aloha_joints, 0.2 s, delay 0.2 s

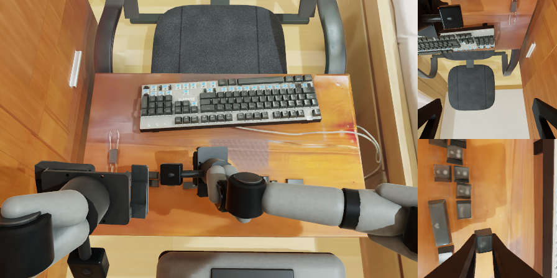R joints -36 14 -79 -104 -1 61 -13, 373 128 49, 37 35 -86, 92 2 40, 15. L joints 46 78 109 -142 22 -68 -92, 277 247 350, 57 1 -82, 2 100 2, 89. Camera 148 95 852, 34 2 -94, 2 -100 -1
[0.801, 1.365, 1.906, -2.476, 0.378, -1.186, -1.601, 0.99, -0.632, 0.248, -1.373, -1.808, -0.018, 1.063, -0.223, 0.17]

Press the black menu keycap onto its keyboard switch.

[0.801, 1.365, 1.906, -2.476, 0.378, -1.186, -1.601, 0.99, -0.820, 0.238, -1.247, -1.674, 0.016, 0.927, -0.492, 0.00]
